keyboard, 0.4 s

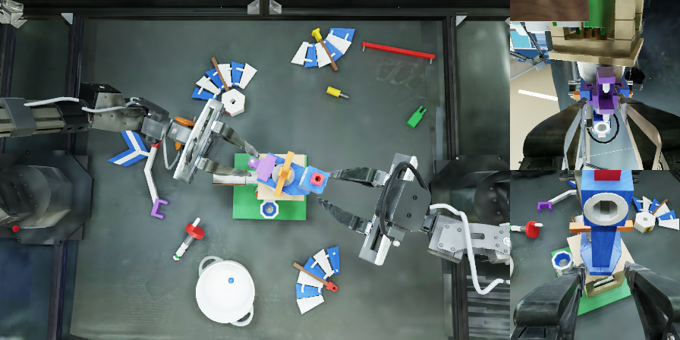R 104 482 15, -81 50 32, 36 -1 93, 33. L -19 529 61, 92 4 -39, 39 1 92, 28. Camera 694, -2 100 9, 100 2 0

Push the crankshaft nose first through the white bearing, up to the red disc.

L> a15 r1 w6
